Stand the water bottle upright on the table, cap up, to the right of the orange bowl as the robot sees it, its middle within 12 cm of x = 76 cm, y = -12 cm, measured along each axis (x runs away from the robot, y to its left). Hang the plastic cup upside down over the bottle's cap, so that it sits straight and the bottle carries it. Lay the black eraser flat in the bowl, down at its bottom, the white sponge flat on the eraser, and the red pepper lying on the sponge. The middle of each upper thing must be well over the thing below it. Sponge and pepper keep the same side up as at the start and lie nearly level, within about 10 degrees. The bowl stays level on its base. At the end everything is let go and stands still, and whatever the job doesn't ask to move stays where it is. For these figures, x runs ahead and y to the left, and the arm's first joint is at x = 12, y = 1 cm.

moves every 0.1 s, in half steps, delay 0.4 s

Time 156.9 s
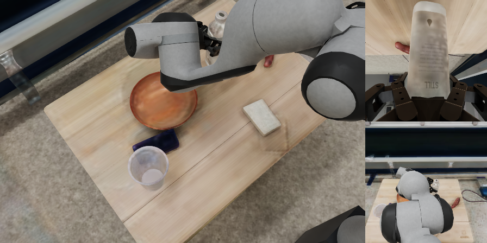C562 R528689421572550548444500583056e565598326

R504490495
R504490495
R505490496
R505492496
R505492496
R504492495
R502494497
R502494497
R502496497
R502496497
R502496497
R502502497
R502508497
R501512498
R501516498
R500518500
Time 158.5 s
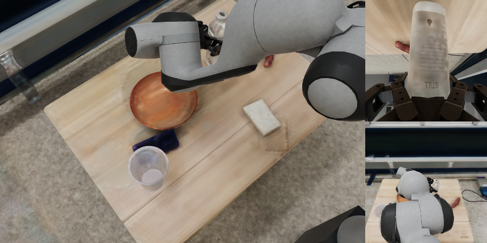C562 R528688421571550549444500583056e565598326

R498520499
R497522500
R496526502
R498526503
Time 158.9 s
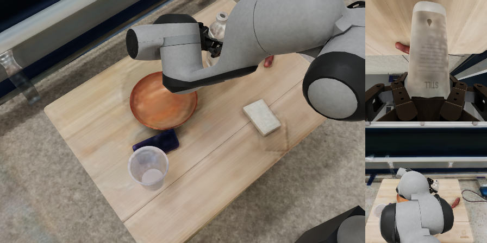C562 R528689421571550549443500582056e565598326

R496528505
R496530505
R496528505
R496532505
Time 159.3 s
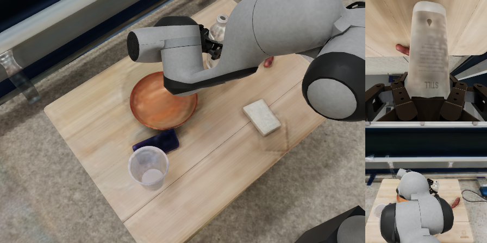C562 R528691420571550549443500582056e565598326

R496538505
R500500500
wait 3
R500500500500500500529
R500500500500500500529
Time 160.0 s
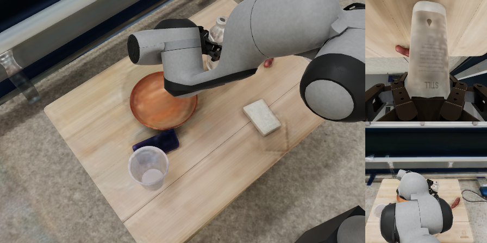C562 R528692420571550549443500582056e564598326

R500500500500500500529
R500500500500500500522
R498500499500500500514
R498500499500500500506
R487490490
